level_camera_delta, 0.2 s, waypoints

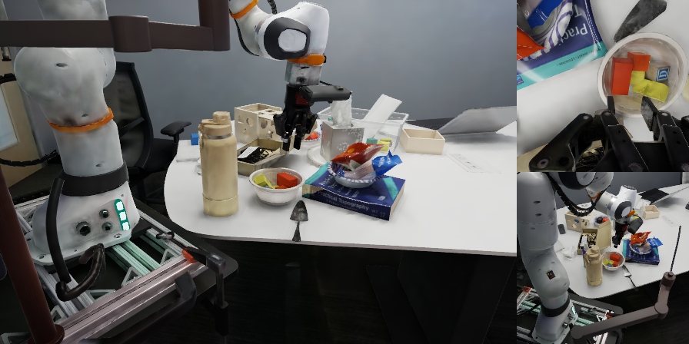R 92 293 849, -10 99 2, -82 -8 -57, 35. Camera 442, 0 40 92, 100 0 0

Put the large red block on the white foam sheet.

R497519498502497501501
